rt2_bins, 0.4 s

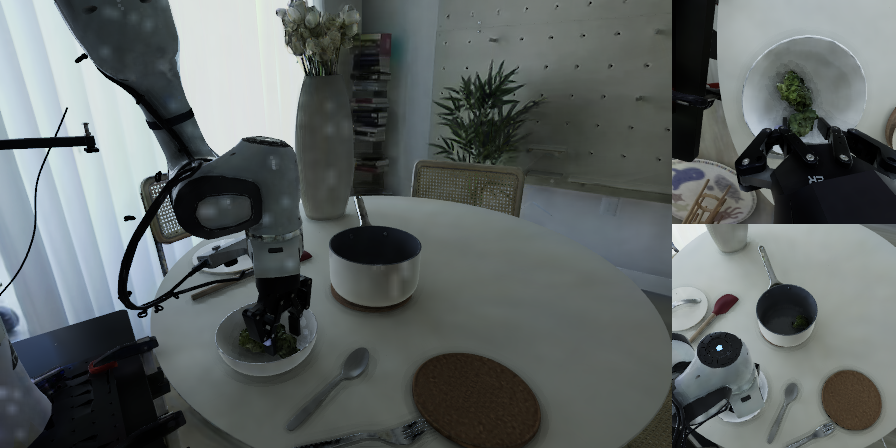R 403 -71 42, 0 0 -100, 94 34 0, 57. Camera 173 -576 487, 52 76 -39, 82 -57 -1

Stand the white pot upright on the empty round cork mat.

0 138 134 177 129 128 156 138
